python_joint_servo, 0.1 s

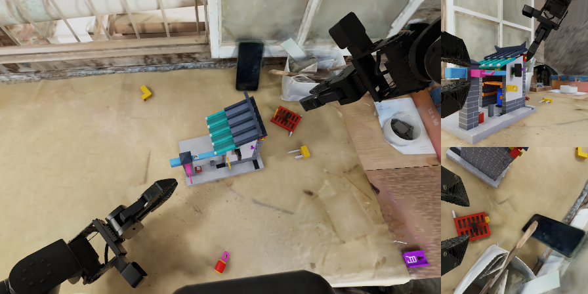R joints -116 -60 103 -98 -98 64 6, 530 -240 172, 37 32 -87, 64 -77 -2, 42. L joints -41 92 -92 -137 -41 9 35, 339 124 120, 64 -77 -1, -1 1 -100, 22. Camera 164 16 718, 40 -3 -91, -7 -100 0
right.servo_j([-2.032, -1.053, 1.795, -1.711, -1.710, 1.124, 0.102])
right.gripper.move(0.042)
left.servo_j([-0.716, 1.603, -1.609, -2.395, -0.709, 0.161, 0.616])
left.gripper.move(0.022)

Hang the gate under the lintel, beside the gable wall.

right.servo_j([-1.912, -1.075, 1.864, -1.689, -1.437, 0.933, 0.338])
right.gripper.move(0.043)
left.gripper.move(0.023)
